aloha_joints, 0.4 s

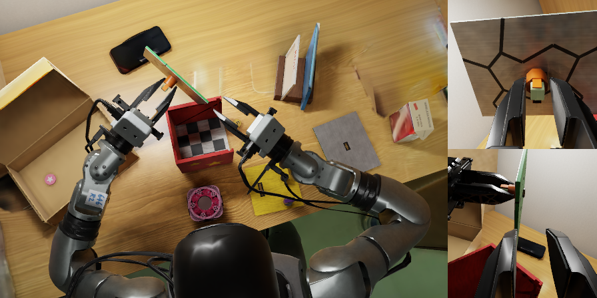R joints -37 -59 35 -37 55 7 -13, 306 -23 224, 71 71 5, 69 -70 15, 21. L joints -35 54 -14 -19 -35 8 -21, 354 71 234, 67 -74 7, -67 -64 -37, 17. Camera 97 10 942, 19 -3 -98, -15 -99 0
[-0.611, 0.941, -0.237, -0.326, -0.619, 0.140, -0.359, 0.21, -0.640, -1.031, 0.617, -0.647, 0.960, 0.116, -0.224, 0.26]

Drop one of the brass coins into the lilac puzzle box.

[-0.686, 1.102, -0.182, -0.212, -0.656, 0.122, -0.643, 0.00, -0.638, -1.031, 0.617, -0.648, 0.962, 0.115, -0.223, 0.27]
